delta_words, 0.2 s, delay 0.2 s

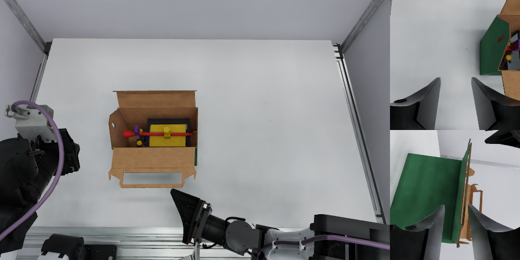R -42 702 137, -92 9 37, -12 -99 -5, 35. L -305 626 237, -3 53 85, 100 0 3, 40. Camera 860, 0 91 42, 100 0 0

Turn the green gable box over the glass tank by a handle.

R left 4 up 16 away 8 tipnear 7 tipleft 1 open 1 L right 0 open 1
